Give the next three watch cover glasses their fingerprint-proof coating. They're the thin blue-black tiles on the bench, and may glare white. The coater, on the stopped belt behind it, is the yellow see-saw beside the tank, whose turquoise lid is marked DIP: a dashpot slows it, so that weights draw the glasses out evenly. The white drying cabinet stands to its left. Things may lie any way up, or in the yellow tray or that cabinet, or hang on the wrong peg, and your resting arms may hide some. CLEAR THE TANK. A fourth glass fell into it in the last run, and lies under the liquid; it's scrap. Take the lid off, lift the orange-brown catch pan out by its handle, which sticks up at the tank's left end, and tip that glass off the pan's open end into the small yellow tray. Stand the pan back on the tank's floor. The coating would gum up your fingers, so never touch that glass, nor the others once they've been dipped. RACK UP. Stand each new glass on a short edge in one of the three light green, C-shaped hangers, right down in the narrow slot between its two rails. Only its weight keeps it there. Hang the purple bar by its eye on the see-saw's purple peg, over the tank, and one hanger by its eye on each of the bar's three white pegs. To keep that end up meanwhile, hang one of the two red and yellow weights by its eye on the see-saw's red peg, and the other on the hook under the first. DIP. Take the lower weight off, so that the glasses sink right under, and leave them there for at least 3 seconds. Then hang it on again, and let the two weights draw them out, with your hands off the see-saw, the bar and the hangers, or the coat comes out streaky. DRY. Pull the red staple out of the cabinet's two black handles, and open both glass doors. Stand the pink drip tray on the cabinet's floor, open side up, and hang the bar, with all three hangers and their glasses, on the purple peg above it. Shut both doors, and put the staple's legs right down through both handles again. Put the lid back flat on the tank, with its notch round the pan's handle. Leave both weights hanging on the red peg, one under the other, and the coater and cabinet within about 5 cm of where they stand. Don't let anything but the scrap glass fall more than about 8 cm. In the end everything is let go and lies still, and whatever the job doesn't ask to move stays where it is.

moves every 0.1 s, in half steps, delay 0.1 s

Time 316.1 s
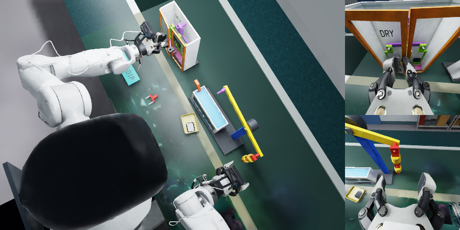C576 R566751260580534550553501415090e548668189 L488761406585520548549501413008e377713345

L506502501
hold
hold
hold
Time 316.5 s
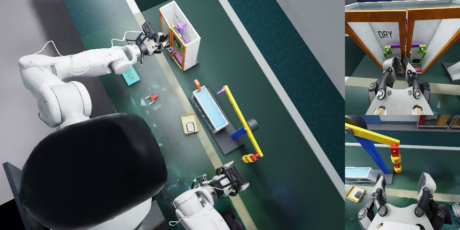C576 R566751260580534550553501415090e548668189 L489761406586520548548501413008e378713345

L505502498
L511500496499500502500
L512500492
L515498491
L511498496
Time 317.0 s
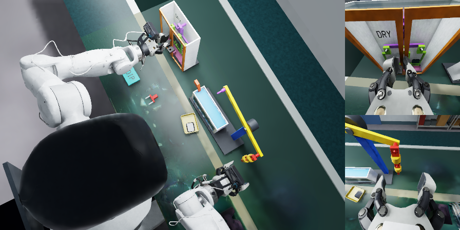C576 R566751260580534550553501415090e548668189 L491761406585521548549502413008e378714346

L509498500
L506500501
L505500502
L500500500
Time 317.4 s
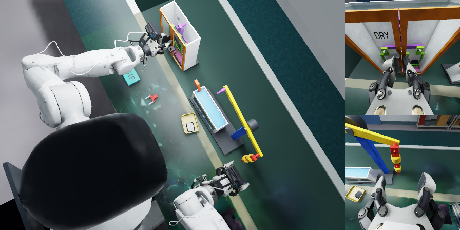C576 R566751260580534550553501415090e548668189 L493761405585521548548502413007e379715346

L500500500
L498500499
L498498499
L496498498
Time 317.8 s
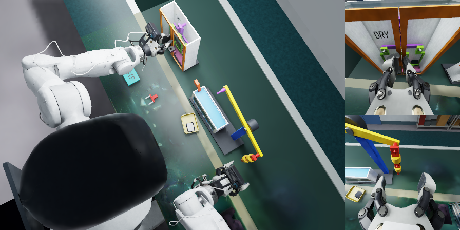C576 R566751260580534550553501415090e548668189 L493761405585522548548502413007e379715346

L498496499
hold
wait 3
L475502482499500502500
L452504465498500505500
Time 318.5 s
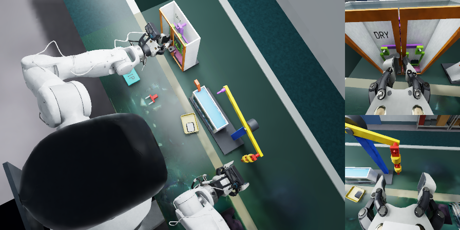C576 R566751260580534550553501415090e548668189 L492761405585521548549502413007e378714346

L449520448489500519528
L461528441483502527528
L482514459487502518518
L490516465488502521500
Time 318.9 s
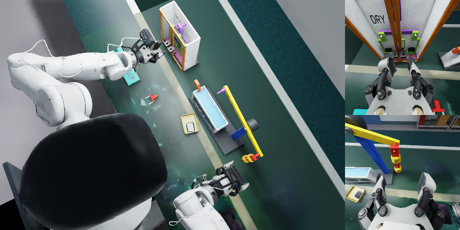C576 R566751260580534550553501415090e548668189 L483764396582536545548501413033e371706344

L492526459482500529500
L495526449481502533500
L495524449481504531500
L494524451481502531500
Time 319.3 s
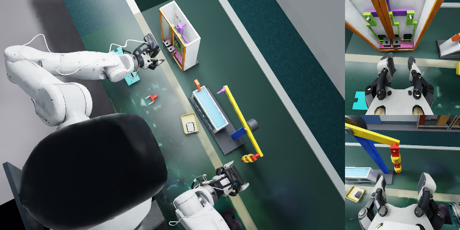C576 R566751260580534550553501415090e548668189 L481768387571558540549500413035e372701348

L494526451481502533500
L498524451479504532500
L497524453481502531500
L497524453481502531500
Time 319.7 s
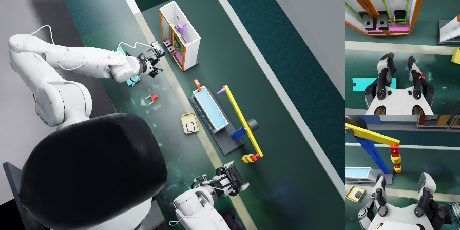C576 R566751260580534550553501415090e548668189 L479773378555579529549498413035e377697356

L498524451479502532500
L498522455481502531500
L499524458481502531500
L499524458481502531500
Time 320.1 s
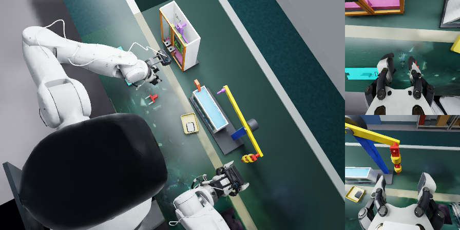C576 R566751260580534550553501415090e548668189 L478778368533593515549497413035e387699362

L502524457481500531500
L501522459483500527500
L502518466486502522500
L503516475487500518500
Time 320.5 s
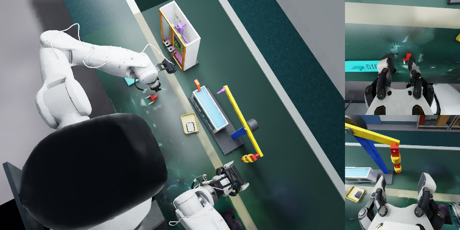C576 R566751260580534550553501415090e548668189 L478783360511599502549496413035e397707364

L504510486493500510500
L503508488494500508500
L498508486493500510500e524498509
L500508487493502510500e527492512
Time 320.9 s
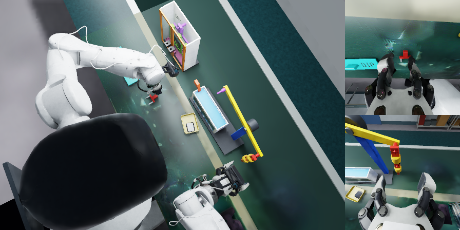C576 R566751260580534550553501415090e548668189 L478785356502600496549495413035e402711364

L499508493498502510500
L497508492496500509500
L498508486494500508500
L499508488496500509500e524492511
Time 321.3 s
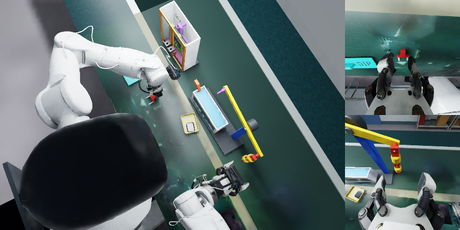C576 R566751260580534550553501415090e548668189 L478786354496600492549495413035e407710365

L501504494e518488513
L502500505
L499500506
hold
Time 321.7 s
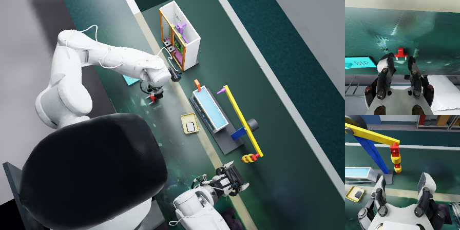C576 R566751260580534550553501415090e548668189 L478787352493599490549495413035e409710366

hold
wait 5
L502506501
L503512503
L504514502
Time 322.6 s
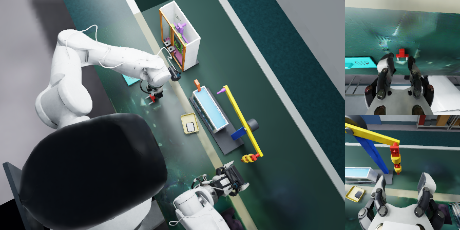C576 R566751260580534550553501415090e548668189 L478788353492599491550496413035e410709366

L502514501497500501500e508492506
L502514501e509490509
L501512507
L501512503
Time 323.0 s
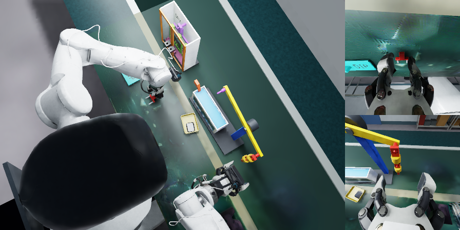C576 R566751260580534550553501415090e548668189 L478791354492599490550495413035e411709367

L500514500
L501514498
L501516498e509496504
L500516496e509494504
